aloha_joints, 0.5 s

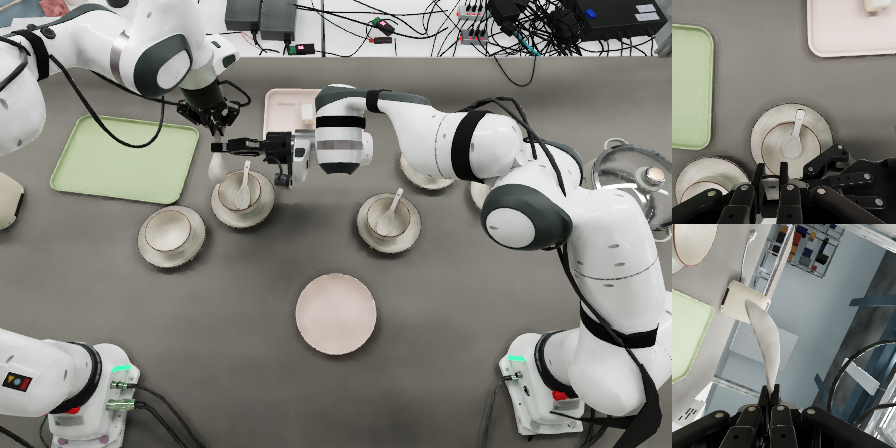R joints 33 52 21 -79 117 134 98, 474 238 250, 0 100 2, -42 -2 91, 5. L joints -17 8 -13 -111 2 117 -29, 508 235 269, -1 0 -100, -4 -100 0, 16. Camera -52 2 1039, 39 -4 -92, -3 -100 3
[-0.290, 0.132, -0.236, -1.929, 0.031, 2.044, -0.501, 0.18, 0.578, 0.914, 0.366, -1.375, 2.034, 2.333, 1.711, 0.06]

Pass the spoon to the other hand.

[-0.289, 0.132, -0.236, -1.931, 0.031, 2.046, -0.506, 0.45, 0.581, 0.912, 0.362, -1.376, 2.037, 2.331, 1.709, 0.00]
